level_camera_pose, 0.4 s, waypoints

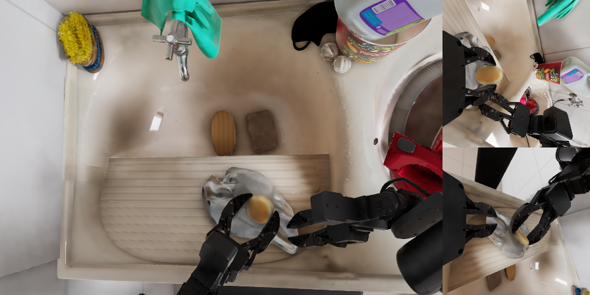R 16 842 -92, -68 69 -25, -7 28 96, 18. L -53 799 -41, 47 62 63, 83 -7 -55, 54. Camera 850, -16 98 10, 99 16 0
R504711227432569475493528596018 L487700240547562563583493445054

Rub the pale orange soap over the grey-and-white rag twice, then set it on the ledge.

R504712227432569475493528596019 L487700240547562563583493445013
